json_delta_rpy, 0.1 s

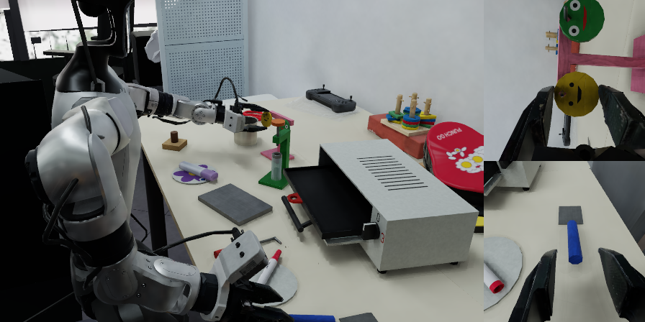R 189 -352 69, 90 -7 -43, -7 -100 1, 39. L 422 284 103, 96 -25 -16, -18 -6 -98, 43. Camera -17 -776 510, 30 85 -42, 94 -33 0

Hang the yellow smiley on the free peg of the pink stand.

{"right": {"grip": 0.49}, "left": {"position": {"x": -0.3, "y": 0.3, "z": -0.2}, "rotation": {"roll": 0.1, "pitch": 0.1, "yaw": -0.1}}}
